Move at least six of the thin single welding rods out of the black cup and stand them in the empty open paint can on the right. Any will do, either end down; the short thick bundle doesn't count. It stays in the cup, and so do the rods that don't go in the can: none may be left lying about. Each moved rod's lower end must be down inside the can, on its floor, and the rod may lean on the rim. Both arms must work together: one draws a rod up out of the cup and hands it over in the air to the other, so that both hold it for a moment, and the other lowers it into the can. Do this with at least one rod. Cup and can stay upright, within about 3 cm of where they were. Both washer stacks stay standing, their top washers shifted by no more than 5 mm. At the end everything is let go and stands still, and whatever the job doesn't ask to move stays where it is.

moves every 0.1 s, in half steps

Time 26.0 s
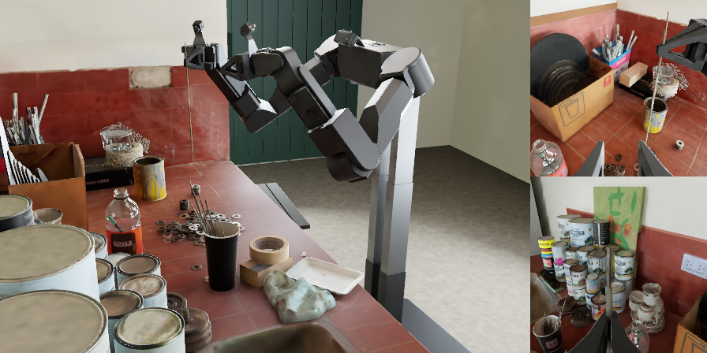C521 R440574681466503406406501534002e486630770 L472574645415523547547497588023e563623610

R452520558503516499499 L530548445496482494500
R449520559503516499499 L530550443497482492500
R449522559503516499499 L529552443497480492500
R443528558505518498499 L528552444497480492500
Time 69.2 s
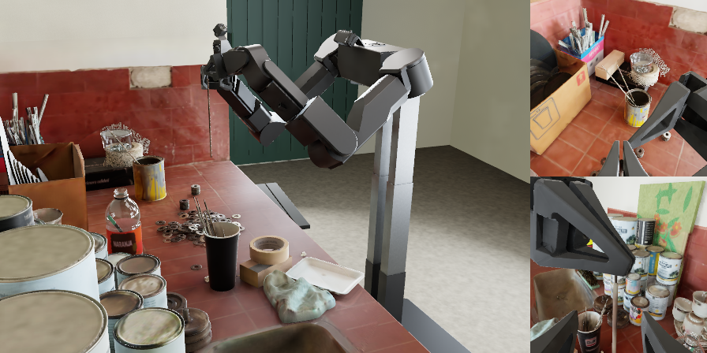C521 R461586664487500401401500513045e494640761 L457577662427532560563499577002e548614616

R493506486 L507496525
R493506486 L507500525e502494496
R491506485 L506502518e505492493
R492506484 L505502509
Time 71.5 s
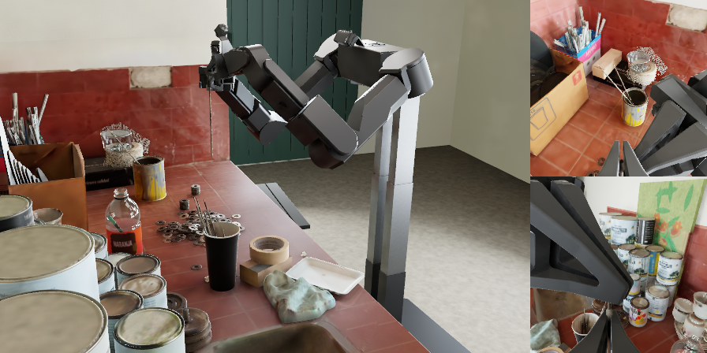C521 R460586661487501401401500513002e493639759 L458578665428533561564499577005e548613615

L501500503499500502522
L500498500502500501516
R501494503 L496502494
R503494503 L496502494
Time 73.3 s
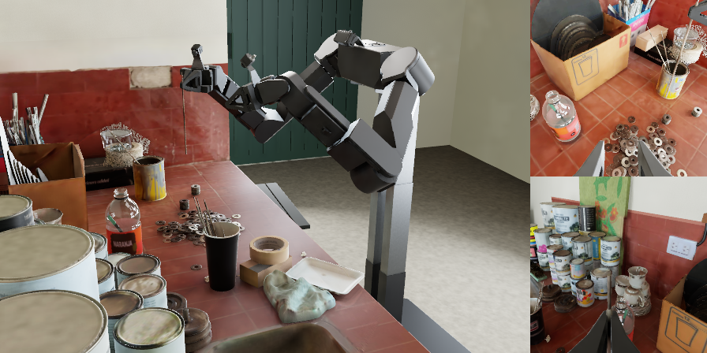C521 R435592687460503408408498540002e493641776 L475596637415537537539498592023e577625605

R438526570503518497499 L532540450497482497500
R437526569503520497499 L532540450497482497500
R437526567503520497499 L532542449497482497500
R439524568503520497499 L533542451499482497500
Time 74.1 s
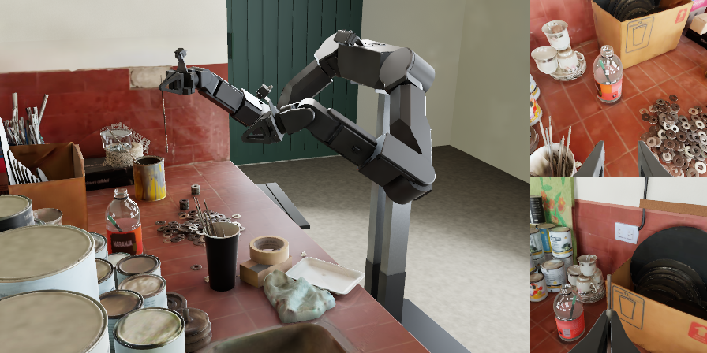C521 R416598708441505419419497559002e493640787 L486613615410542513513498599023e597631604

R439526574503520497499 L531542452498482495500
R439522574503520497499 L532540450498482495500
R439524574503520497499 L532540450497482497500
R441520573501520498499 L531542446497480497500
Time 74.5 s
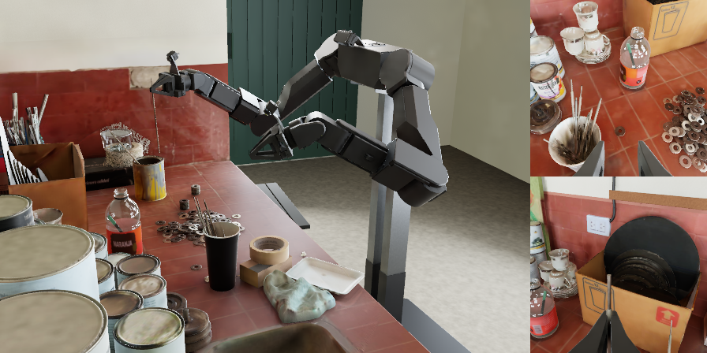C521 R406602718433507426426497567002e493639791 L491621605410544500500499600023e605632605

R461514553502514496499 L521526470499490497500
R463510547502512496499 L518524473500490496500
R463506547502512501499 L517522464499488497500
R458506554502514501499 L523530462500488496500
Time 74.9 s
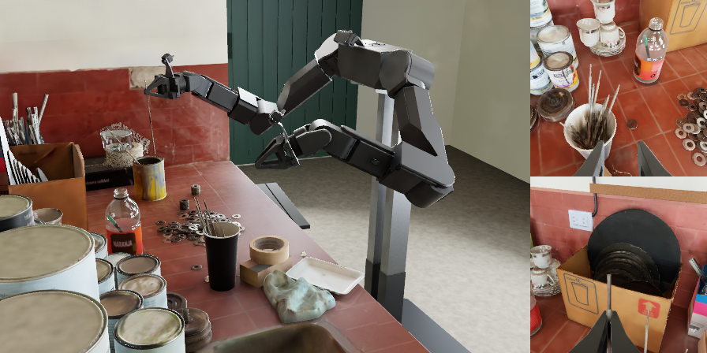C521 R400605724428508431430497572002e493638793 L494625600411545494493499600023e609633606

R471502544501510498499 L516522472500490496500
R476498538501508498499 L512516477499492497500
R475496535500508500499 L511514479498492499500
R473498539500510500499 L514518476499492497500
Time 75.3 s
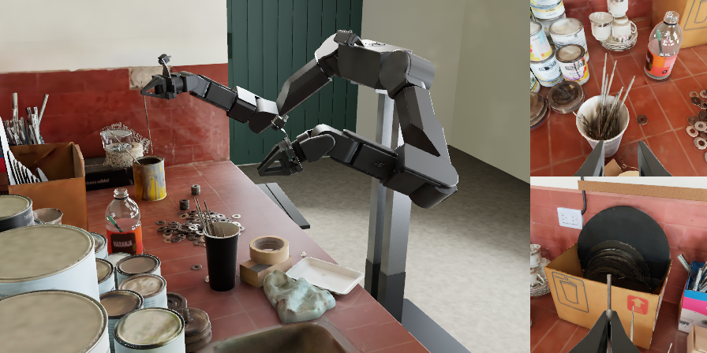C521 R397606728426509433433497574002e493637794 L496628597411545489488500599023e612633606

R476500538502510501499 L513518479502494496500
R479498535502508501499 L511512479499494497500
R479498535500508500499 L511512479499494497500
R479496535500508500499 L511514479499494497500
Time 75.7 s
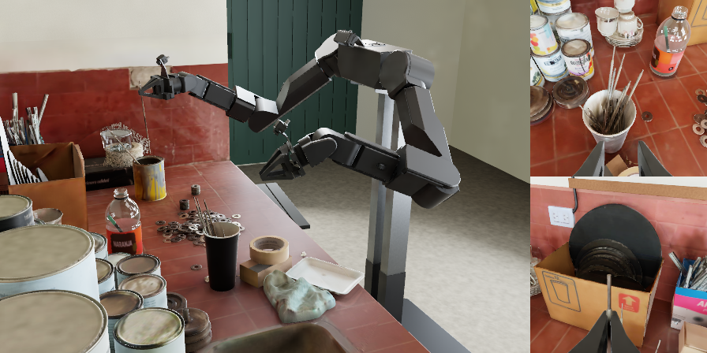C521 R395607730424509435435497576002e492636795 L497630595412546487486500599023e613634607

R480496533500508500499 L510514480501494498500
R483494530500506500499 L509510484
R487494525 L506506490
R490492524 L506504492
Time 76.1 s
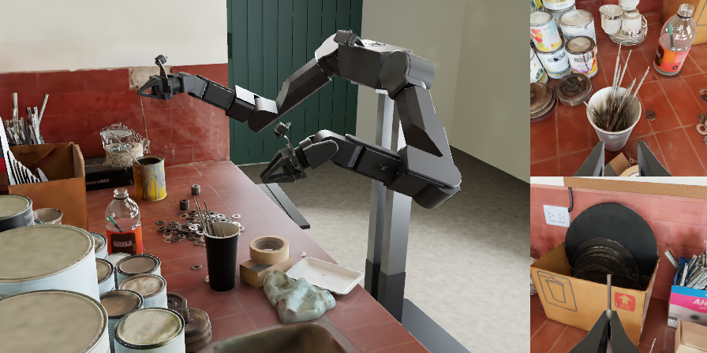C521 R393607731424509436436497577002e492636795 L498631593412546486484500599023e614634607

R491492522 L506504492
R491492522 L506504492
R493494517 L506504492
R496498509 L504502495
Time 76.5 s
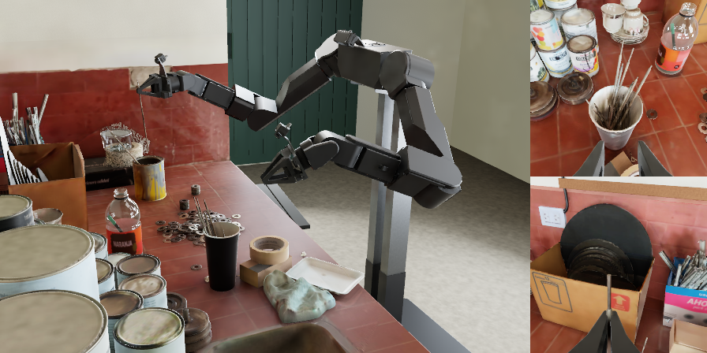C521 R392606734423509437437497578002e492635796 L498632593413547486484500599023e614634607

hold
hold
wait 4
R499526497 L476508505492508499505
R500554496503500499499 L452518510486516496505
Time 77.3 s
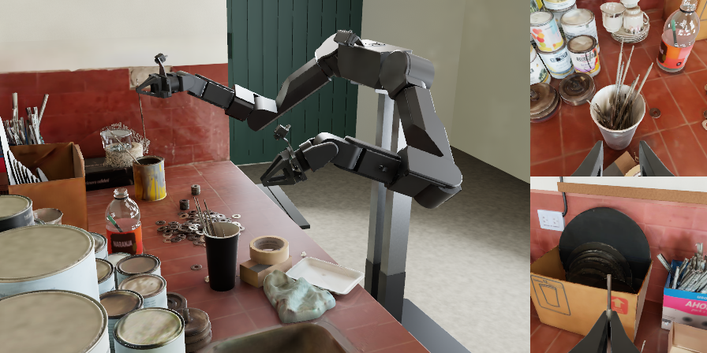C521 R392607734422507438438497578002e492636796 L497634593413547486487505599026e613633607

R500582494506500496499 L438526513487518495500
R503598488505498493499 L433516511487516499500
R501596481508498490499 L432524517490518498500
R500592474514498488499 L433526520489520495500
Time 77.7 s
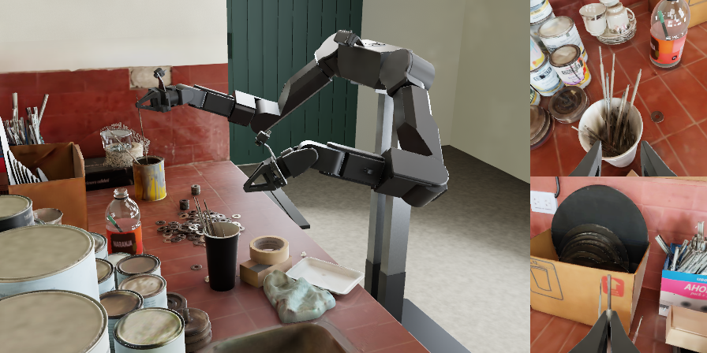C521 R390619736421510439439496579002e494638797 L487638594413548492499514599027e605632605

R499586471513496490499 L433522515488518497500
R501588468513496490499 L434520513488518497500
R503564471510496491499 L456514512494510498500
R507556468508496492499 L459512509496506498500
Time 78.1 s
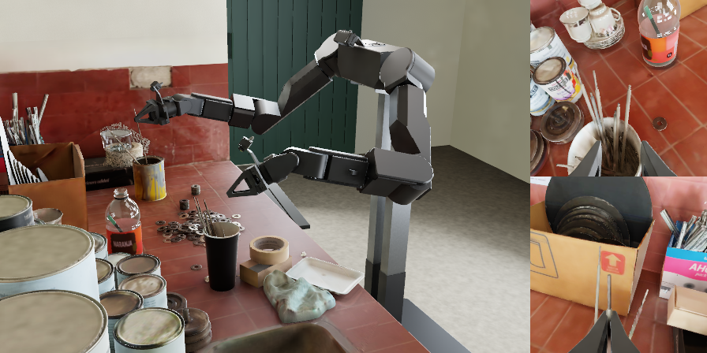C521 R388632734421518441439492579002e494638796 L476643596414550497510524597027e594630604

R504554469508496492499 L459512511494510500500
R505560467508496490499 L453510515498510499500
R506540470507496494499 L469506511
R505526472503496497499 L473504508
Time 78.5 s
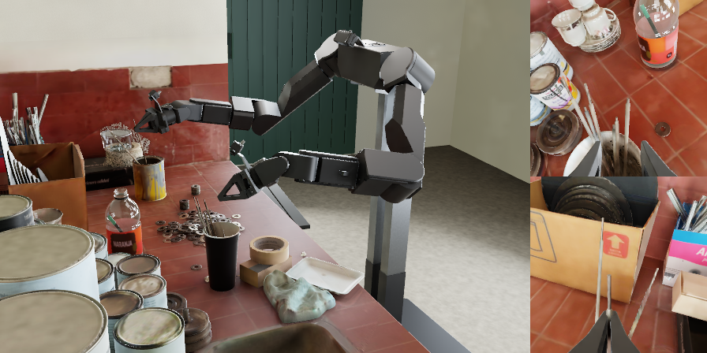C521 R388639733422524442439491578002e494638795 L471645596414551499514525596027e589629604

R505524474503496497499 L472504510
R505530472506496496499 L468502515
R508528471505496498499 L472502514
R508524471 L476502511
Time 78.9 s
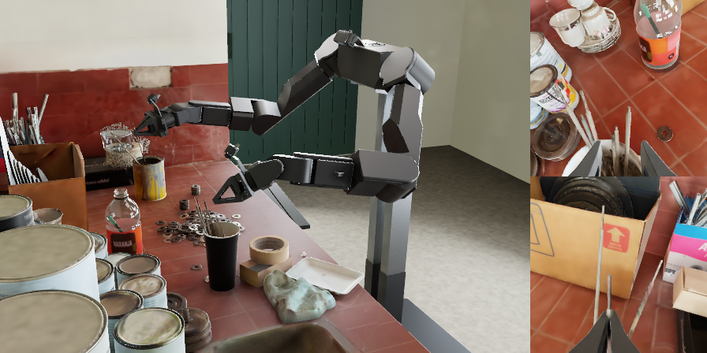C521 R387643732422525442439490578002e493638795 L468647596414551499514525596027e586629605

R508524471503496497499 L478500510
R507526473504496495499 L477500514
R507520473503496497499 L477498514
R506514474 L481494514
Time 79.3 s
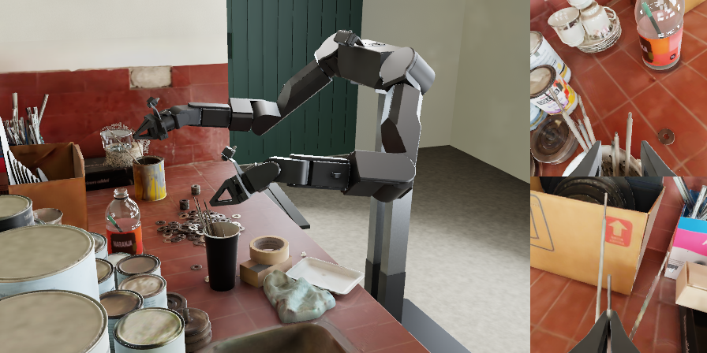C521 R387646732423527443438490578002e493638794 L466649596414551499514525596027e584630606

R508510475 L485492511
R508508475 L486492512
R508506475 L486492512
R508506475 L488492514
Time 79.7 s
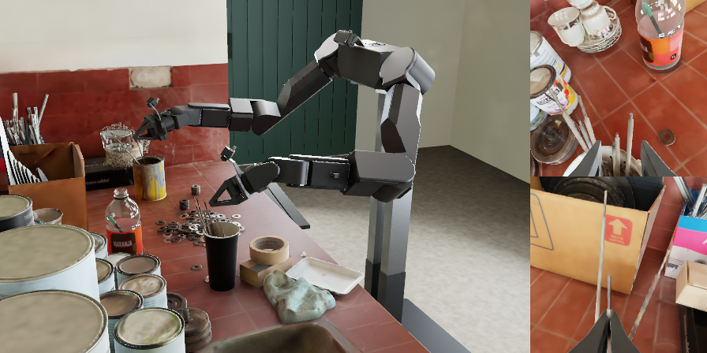C521 R387646732423528443438490578002e493638794 L466649596414551499514525596027e584629606

R508506475 L488490514
R506504481 L491492511
R503502493 L495496507
L498498504
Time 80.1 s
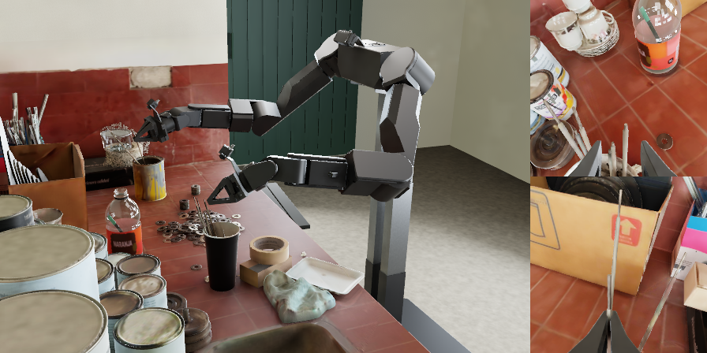C521 R388647729424528441437490577002e493638793 L464648598414551500515525596027e583629606

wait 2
L486506503
L474514504
L471518503
L477522499
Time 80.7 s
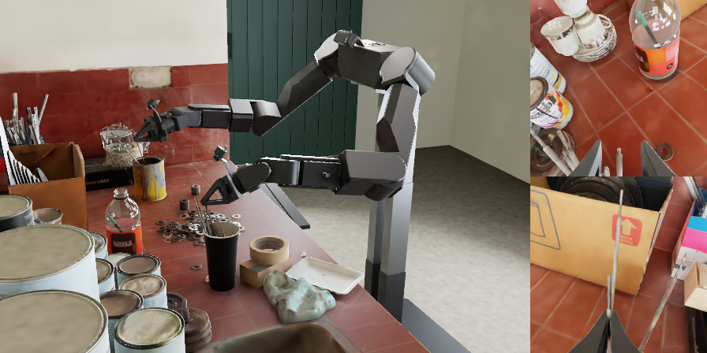C521 R388647729424528441437490577002e493638793 L460650599413550501516526595027e578629607

R500500500500500500521 L488514493499498497473
R500500500500500500521 L499508493501498498473
R500500500500500500515 L502504494500498500487
L502502494
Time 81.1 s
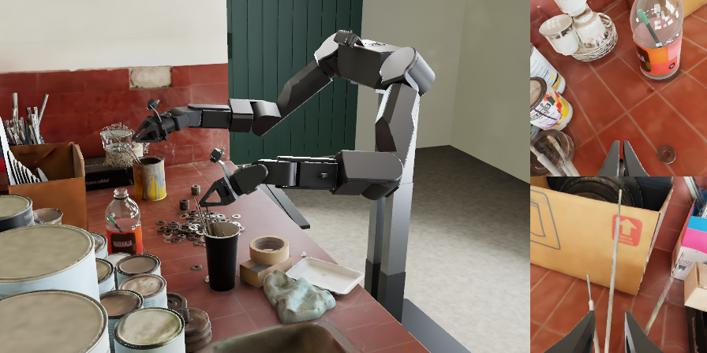C521 R388647729424528441437490577021e493638793 L458651599414550500516526595003e577629608

L502504494
L504504495
L502504494
R520482515 L498492499501500503498
R538464529 L495480502500500506498
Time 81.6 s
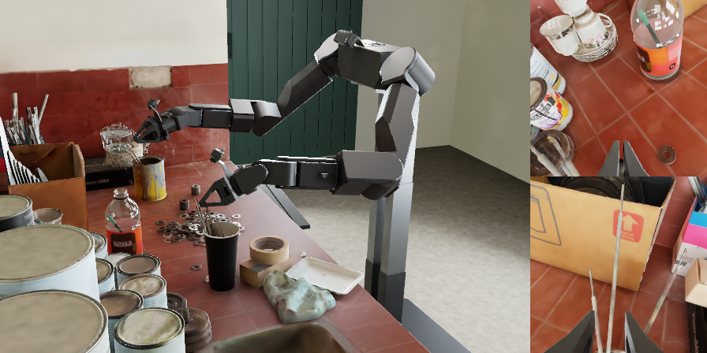C521 R389647729424531442437490577021e493638793 L458651599413550500515526595003e577629608

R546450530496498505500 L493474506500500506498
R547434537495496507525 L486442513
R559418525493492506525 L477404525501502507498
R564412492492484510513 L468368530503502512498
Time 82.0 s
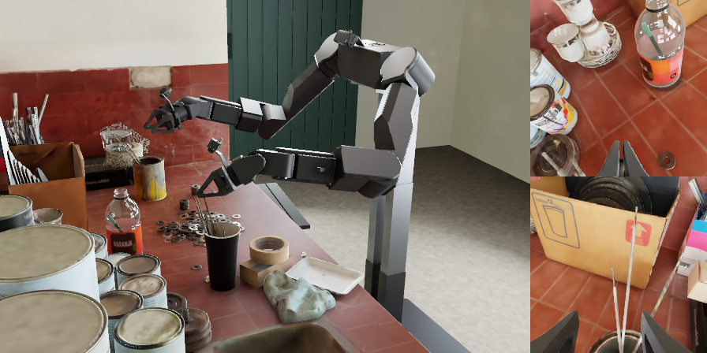C521 R401637731428529437432492573045e499643800 L456641600413550499514525596002e574627607

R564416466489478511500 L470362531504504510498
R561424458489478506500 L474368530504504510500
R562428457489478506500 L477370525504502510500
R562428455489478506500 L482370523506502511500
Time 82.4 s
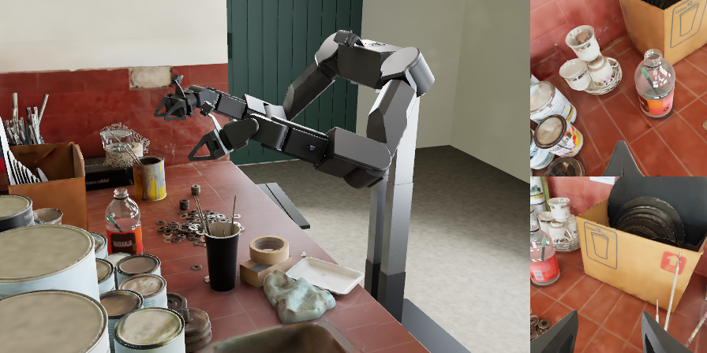C521 R413624722439524425422494562046e500643800 L451618604412547501513522597000e568621607

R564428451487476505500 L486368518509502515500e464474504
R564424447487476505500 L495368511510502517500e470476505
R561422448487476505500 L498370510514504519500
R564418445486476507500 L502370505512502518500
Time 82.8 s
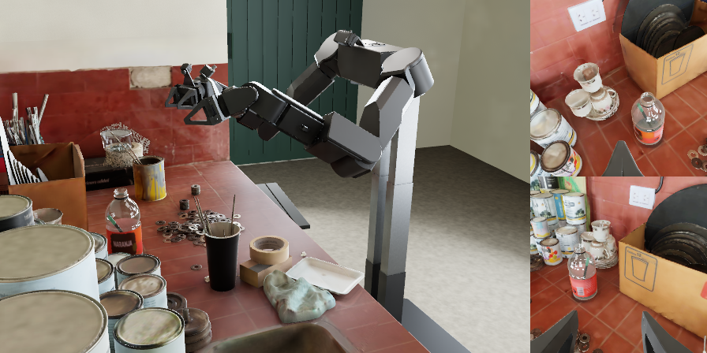C521 R423614714450518415413498550046e499644797 L450598605408540505512515598000e562616607

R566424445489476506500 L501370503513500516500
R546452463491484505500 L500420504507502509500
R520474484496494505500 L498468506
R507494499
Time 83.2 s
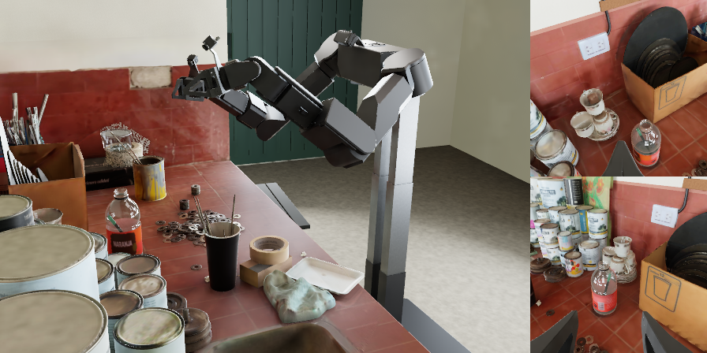C521 R431605707459513410409499541046e497643793 L450579605405532507511512599000e559610607

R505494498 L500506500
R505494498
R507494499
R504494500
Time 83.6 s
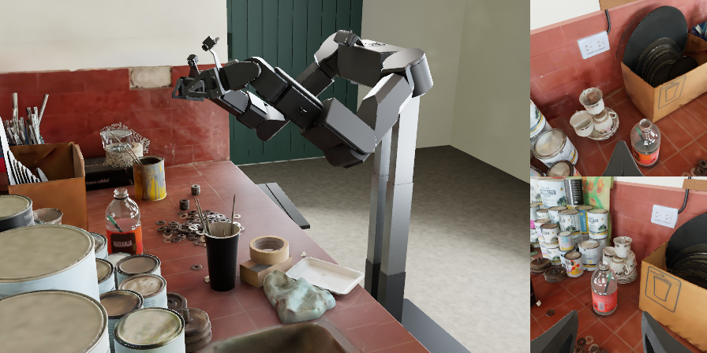C521 R431605707459513410409499541046e497643793 L450580605406532507511512599000e559610607

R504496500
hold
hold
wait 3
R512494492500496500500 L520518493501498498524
